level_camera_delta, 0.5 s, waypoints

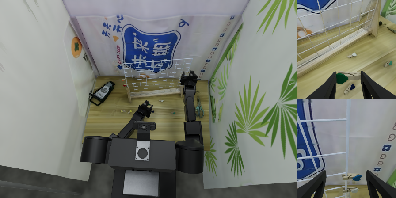R 288 1001 737, 11 14 98, 99 0 -11, 60. L 19 1208 583, 49 41 77, 85 -1 -53, 37. Camera 1365, 1 88 47, 100 -1 0

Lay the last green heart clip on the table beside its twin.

R495499439501500500501 L617606487478536521490
